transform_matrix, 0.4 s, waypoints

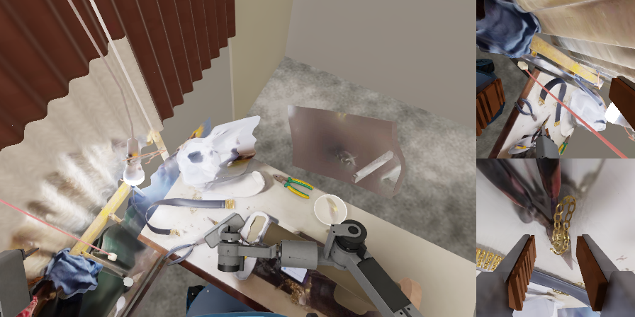R 386 46 37, 34 15 -93, -55 84 -7, 26. L 219 493 362, 55 -3 -84, 84 6 55, 68. Camera 70 -23 1198, 45 0 -89, -4 -100 -2
right matrix: -0.764 -0.545 0.344 0.386 -0.529 0.835 0.148 0.046 -0.368 -0.069 -0.927 0.037; gripper: 0.026
left matrix: -0.036 0.836 0.547 0.219 0.998 0.062 -0.030 0.493 -0.059 0.545 -0.836 0.362; gripper: 0.068

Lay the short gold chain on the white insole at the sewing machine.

right matrix: -0.766 -0.545 0.342 0.385 -0.529 0.836 0.149 0.047 -0.367 -0.067 -0.928 0.026; gripper: 0.025
